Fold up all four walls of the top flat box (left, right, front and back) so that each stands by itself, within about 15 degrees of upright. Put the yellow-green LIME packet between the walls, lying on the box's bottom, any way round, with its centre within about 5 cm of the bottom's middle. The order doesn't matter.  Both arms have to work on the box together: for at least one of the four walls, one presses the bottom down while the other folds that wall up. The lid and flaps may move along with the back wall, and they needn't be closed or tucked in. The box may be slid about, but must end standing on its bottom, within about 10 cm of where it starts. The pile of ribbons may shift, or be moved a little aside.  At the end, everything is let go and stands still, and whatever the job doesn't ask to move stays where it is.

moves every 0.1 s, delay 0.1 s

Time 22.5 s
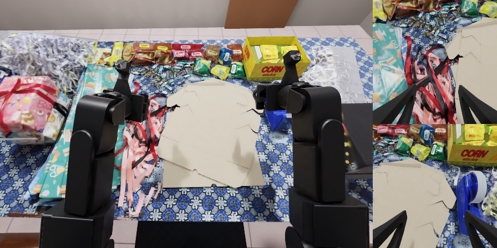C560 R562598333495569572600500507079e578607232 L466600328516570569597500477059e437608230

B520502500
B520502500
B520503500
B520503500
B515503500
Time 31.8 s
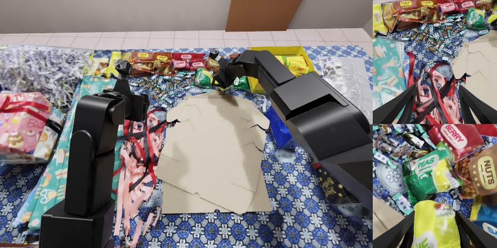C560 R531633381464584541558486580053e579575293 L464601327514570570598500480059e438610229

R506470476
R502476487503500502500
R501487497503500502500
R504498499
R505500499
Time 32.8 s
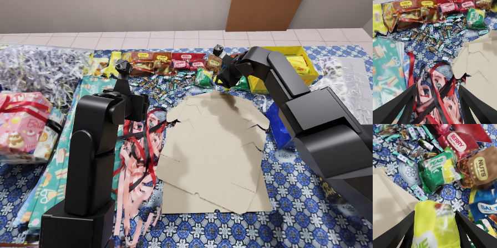C560 R532623373463583542558486580053e585582284 L464601327514570570598500480059e438610229

hold
hold
R500498501
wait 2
R496498486500506500500
R492498472500512500500
R482500463501509502500
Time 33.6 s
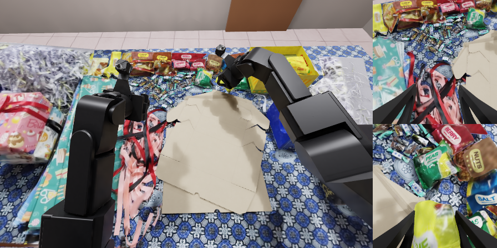C560 R534623370468584544565485575053e585585281 L464601327514570570598500480059e438610229

R478499463501509502500
R476490468503510501500
R475487470504509502500
R477492467502509502500
R480495465501511502500
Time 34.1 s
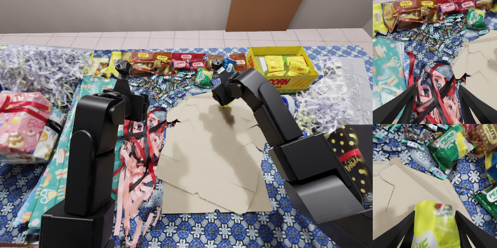C560 R530624353478584550579485559053e581599263 L464601327514570570598500480059e438610229

R480494467502510502500
R478493466502510503500
R480493466501511502500
R478494466501509502500
R476495465501509502500
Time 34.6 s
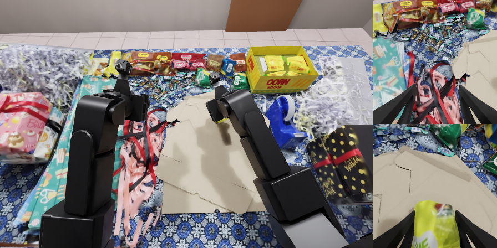C560 R526624337491583554591484539053e571607247 L464601327514570570598500480059e438610229

R478495464501511502500
R476495465500509502500
R476500466500505502500
R479504468501504502505
R483507470500503501500e494501478
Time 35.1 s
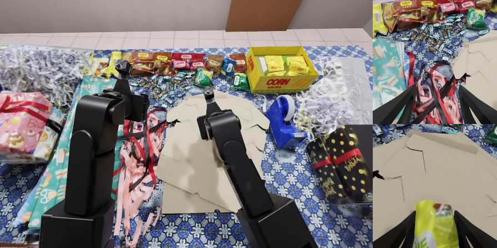C560 R521624321501583556596484522050e561611232 L464601327514570570598500480059e438610229

R482509473e499500482
R485506480
R492507482
R492509482
R494504489
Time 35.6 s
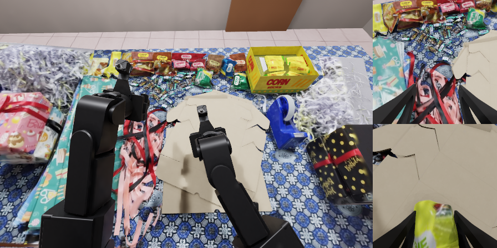C560 R516629309501583555597486519050e560612222 L464601327514570570598500480059e438610229

R495503495e506499500
R496505497e508499502
R496507497
R496505498
R494506497
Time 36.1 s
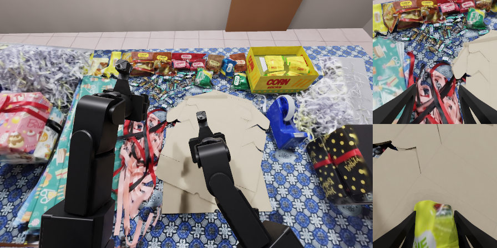C560 R515631307501582557597486519050e562612221 L464601327514570570598500480059e438610229

R494508496
R494511494e506499501
R495511493e507499502
R496507496499497499500
R496503499
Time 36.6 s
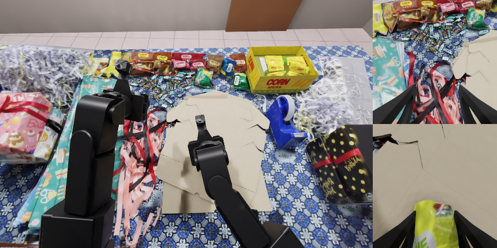C560 R515634306501583556597486519050e563612221 L464601327514570570598500480059e438610229

R496501500500499499519
R496501500500499499519
R495501500500499500512
R495500500
R497500500
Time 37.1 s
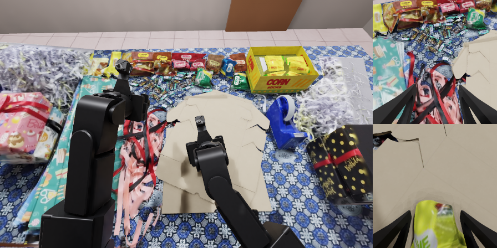C560 R515635306501583556597486520067e563612221 L464601327514570570598500480059e438610229

R497499500
R498499500
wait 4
R500484500
R500469500
R499466504503500501500
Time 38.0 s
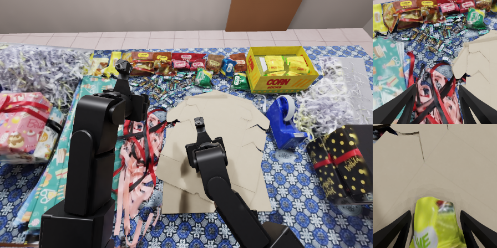C560 R515634304502585553597485520067e563612221 L464601327514570570598500480059e438610229

R497463508505500502500
R497463504
R511472501501501507460
R525484498499502511460 Le492498501
R544496495497504509460 Le491497501
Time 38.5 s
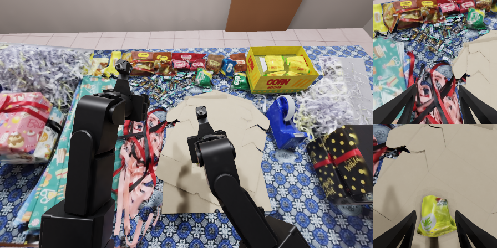C560 R515622304495585553597492521043e564611223 L464601327514570570598499481059e438610229

R535499495498504505468e520496482
R532499493498504505484e516496480 L509505498496504500500
R531498491496504511500 L520512495492507499500
R543498492496504510500 L525516495490508499500
R536499496499504503500 L517512497493505499500
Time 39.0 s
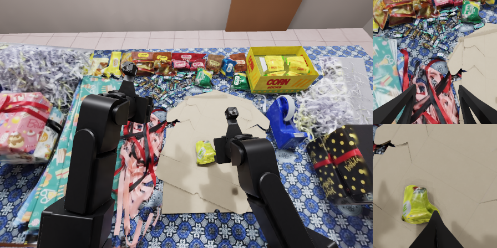C560 R527622301483587546598509518000e574610217 L467603325517574565597499476059e436609230

R523506497500503501500 L520514497492505499500e496497511
R511514496499501504500 L529518494488508499500e497497516
R515517495498502502500 L526518496490509501500
R515524496497502499500 L521518497490508500500
R507528498 L526522493486509500500
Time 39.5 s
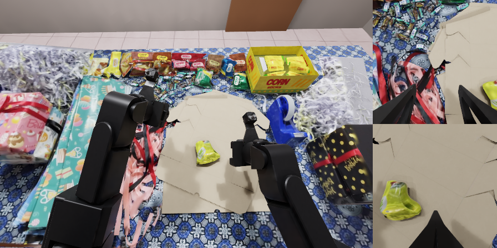C560 R537627300479586546598516515000e583607211 L479611323526583549593492463059e436608236

R505526496 L524519495489507500500e496495518
R505520494e507496496 L519521498494504498500e491495511
R505512497e507497498 L508527498497503501500
R505509498 L498531497495501502500
R502507498 L500528495495501502500
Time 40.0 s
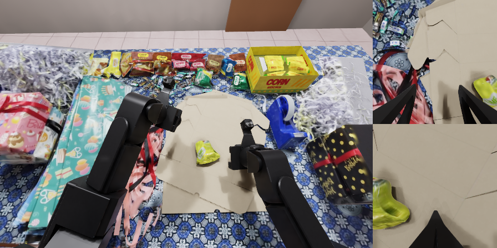C560 R538636300479587545598516514000e584607210 L488620322532587537589487456059e435607240

R502504498 L501520495496501501500e487495503
R502505497 L500518494497500501500e486495503
R502505497 L497517495498500503500
R502506497 L499515496498499502500
R502506496 L501514495
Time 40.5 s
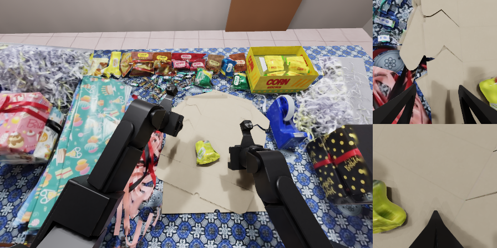C560 R538638300480587546598516513000e584607210 L489627321532588534588486455059e432606241

R502506496 L501513495e492496502
R502507496 L502514494e491496503
R502508495 L499515494497501502500
R502508495 L497511496498499502500
R502508494 L498507497
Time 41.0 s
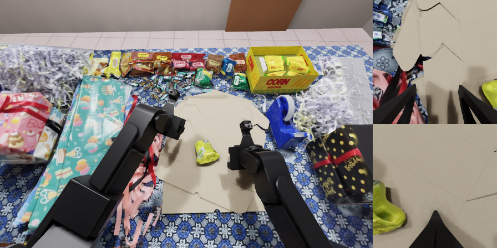C560 R538638301479586547598516514000e584607210 L490630321532589534588486455059e430606241

R502508495 L498506496
R502508495 L498505497
R502508494 L498505497
R502508494 L498505497
R502508495 L497504498
R502508494 L497503499
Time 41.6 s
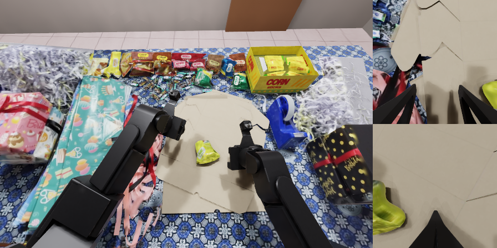C560 R538638301479586547598516514000e584607210 L490631320531589534588486455059e430606241

R502508495 L498501499
R502508495
R502508495
R502508495
R503508494
R502508494
R502508494 L501505499
R503508494 L502510499
R503508495 L502514497
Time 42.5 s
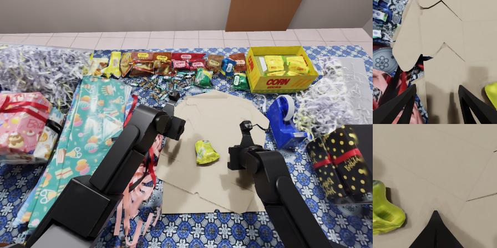C560 R538638301479586547598516514000e584606210 L490632321531589534589487456059e430606241

R502508494 L502513495498499500500
R503508495 L502509495
R503508494 L504507496e497498501
R503508495 L505507497e497498503
R502508494 L503508498
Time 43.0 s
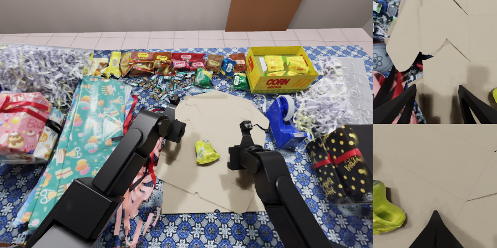C560 R538638301479586547598516514000e584606210 L490637320530589534589487457059e430606241

R502508494 L500507500
R502508494 L501505500
R503508494 L501504500
R502508494 L501504499
R502508495 L501504499
R502508495 L501504499
R503508495 L501504499
R503508495 L501504499
R503508495 L501504499
R503508495 L501504499
R503508495 L501504499
R502508495 L501504499
R503508495 L500504499
R502508495 L501504500
R503508495 L501504499
R503508494 L503502499
R503508495 L506499498
R502508494 L509499497
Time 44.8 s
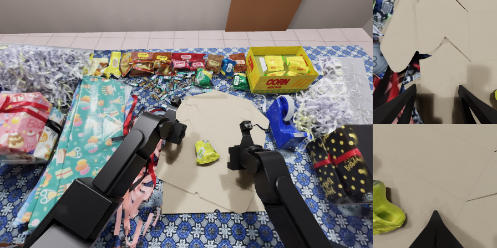C560 R538638301479586547598516514000e584606210 L491638320530589534589487456059e429606241

R503508495 L511499496
R503508495 L510497496
R502508494 L510496496
R502508495 L510495496e500499504
R503508495 L510495496e499498505
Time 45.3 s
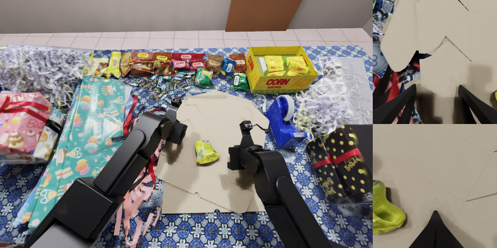C560 R538638301479586547598516514000e584606210 L491638320529589534589488457059e430606241

R502508495 L510492496500503498500
R502508495 L505491498500503497500
R503508495 L504488498499502497500
R503508495 L505485499500502497500
R502508495 L507479501501502496500
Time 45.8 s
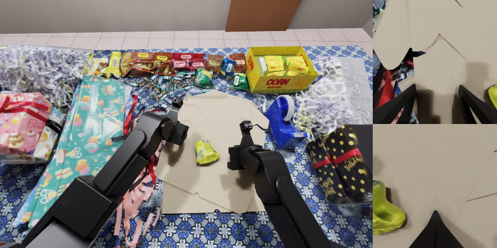C560 R538638301479586547598516514000e584606210 L492638318530590531589485457060e428605243

R503508494 L508476500501502495500
R503508495 L511473500501503494500e495495509
R503508494 L513473499501503494500e494495511
R503508494 L516473498502504496500
R503508495 L517473497502504494500
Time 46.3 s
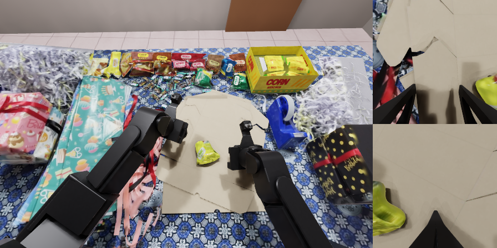C560 R538638301479586547598516514000e584606210 L493632317534590528588480456060e426603245

R503508495 L510478500501504494500
R502508495 L504484502501503495500e489492510
R502508495 L500488504502502497500e486491511
R502508495 L498489504503503499500
R502508495 L498488505502501497500
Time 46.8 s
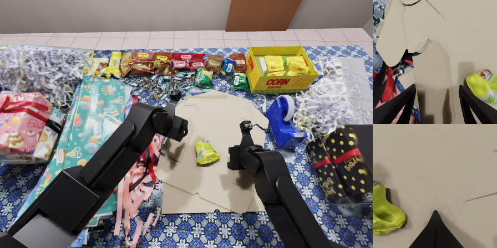C560 R538638301479586547598516514000e584606210 L493628317539588525585475454060e422601247

R502508494 L496487507502501497500
R502508495 L493487509502501498500e486490510
R502508494 L493488510503499499500e485488512
R503508495 L495490508504500501500
R503508495 L504491501
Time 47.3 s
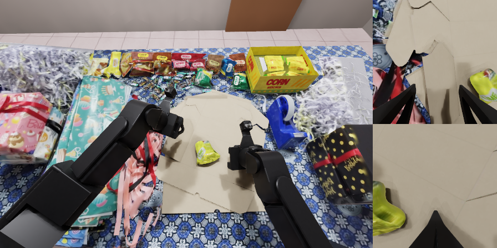C560 R538638301479586547598516514000e584606210 L490627318541588525585474454060e418598249

R502508495 L505491501
R502508495 L505490501
R502508495 L505490501
R502508495 L504492502
R502508495 L503495502
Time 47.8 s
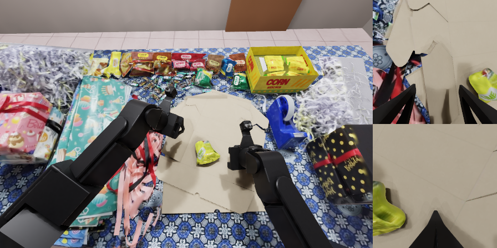C560 R538638301479586547598516514000e584606210 L491626318541587526584474453060e417598250

R502508495 L502496502
R502508495 L502497500
R502508495 L501498500
R502508495
R503508495
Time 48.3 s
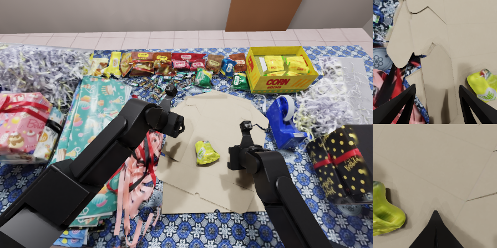C560 R538638301479586547598516514000e584606210 L491625318542587527584474452060e417598250

R503508494
R502508495 L498513502499501497500
R502508495 L496526502497502495500
R502508495 L492532500496499500500
R502508495 L494528497496497502500
R503508495 L507513496498498502500
R502508495 L517507495
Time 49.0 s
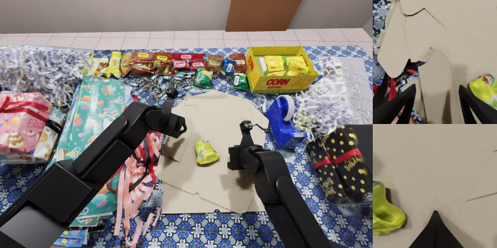C560 R538638301479586547598516514000e584606210 L493630321547584527582470450060e417598250

R502508495 L523497493501500499490
R502508495 L519491494504500499490
R502508495 L514489493507498502481
R502508495 L518489493509496504487
R502508495 L525493487508495505482
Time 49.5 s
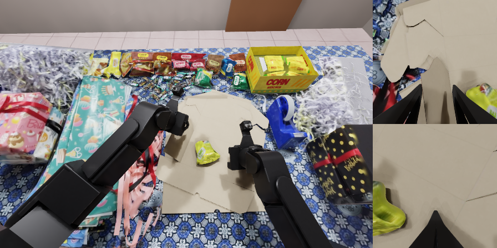C560 R538638301479586547598516514000e584606210 L496627322542584535585478452042e421600251

R503508495 L526497485508494507489
R502508495 L524500485507495507482e524509497
R502508494 L521503486506495507489e523508497
R502508495 L511504490503497505483
R502508495 L508506491499499501489
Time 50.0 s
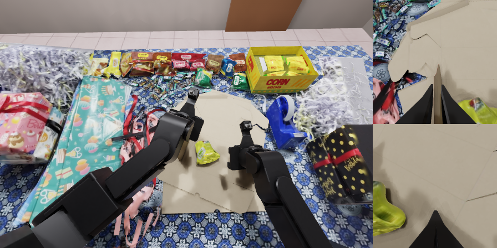C560 R538638301479586547598516514000e584606210 L504622321523580556593500462006e432603251

R502508495 L501508493
R503508495 L501509492
R502496495 L501508492
R503484495 L501508492
R506478493500507499540 L501508493
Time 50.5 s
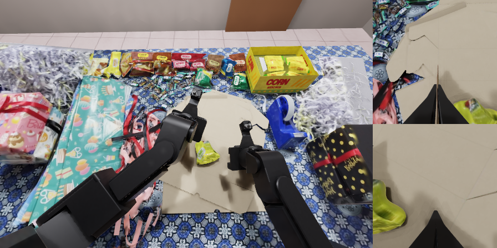C560 R538638299479587544598516514000e583607209 L505622321522579557593501463002e433604251

R509475495503514499540 L501508494
R504478489502516502540 L500508494
R505479490502517502531 L499507495
R509478491502518501518 L499507495
R510477492502518501507 L499507495
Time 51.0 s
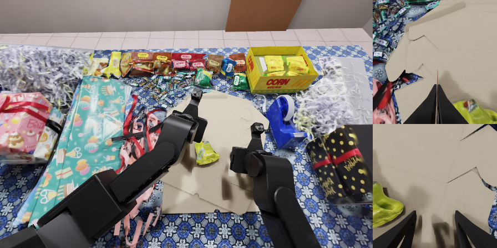C560 R543631295494588547599513490056e577607204 L505622320522579557593501463002e434604251

R515482489502514502500 L499507495
R523486487502512501500 L499507495
R530494486501507500500 L499507495
R527497490502503500500 L499507495
R527498493502502498500 L499507495
